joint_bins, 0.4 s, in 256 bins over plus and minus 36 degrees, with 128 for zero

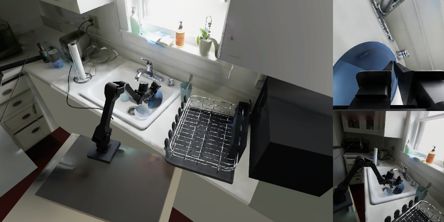R joints -15 124 60 44 -1 -63, 536 -138 43, 91 -22 -35, 19 -53 83, 1. Camera -546 -543 1000, 67 20 -71, 29 -96 0

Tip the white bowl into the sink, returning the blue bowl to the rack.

126 127 128 128 127 134 0
